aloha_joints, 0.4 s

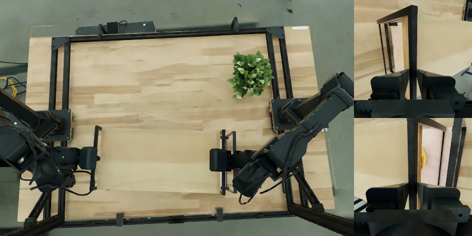R joints 40 88 83 -64 20 -50, -168 -157 218, 4 48 -88, -7 -87 -48, 12. L joints -52 64 62 -61 -25 52, -140 240 222, -3 -59 -81, -8 -80 59, 13. Camera -185 -20 1029, 19 0 -98, -5 -100 -1
[-0.908, 1.110, 1.077, -1.069, -0.444, 0.903, 0.17, 0.700, 1.529, 1.443, -1.110, 0.349, -0.874, 0.16]

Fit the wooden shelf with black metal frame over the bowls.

[-0.898, 1.105, 1.063, -1.055, -0.430, 0.901, 0.00, 0.697, 1.520, 1.417, -1.086, 0.346, -0.869, 0.00]
